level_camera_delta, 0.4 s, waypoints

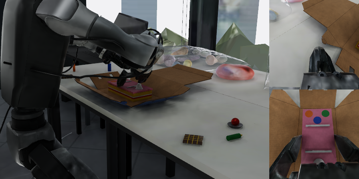R -16 286 1083, -39 73 56, 82 1 57, 74. L -29 279 1295, 81 56 -17, -21 0 -98, 0. Camera 326, 0 27 96, 100 0 0

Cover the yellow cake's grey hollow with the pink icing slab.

R498502499500500500489 L500500500500500500500
